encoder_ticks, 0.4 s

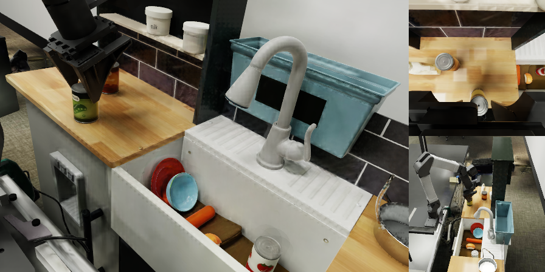R joints 37 82 53 -42 16 35, 231 149 203, 41 -3 -91, -2 -100 2, 70. Camera -26 -315 442, 69 50 -52, 65 -74 15
2473,2980,2655,1568,2227,2452,70

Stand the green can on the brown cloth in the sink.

2460,2983,2628,1602,2212,2431,70
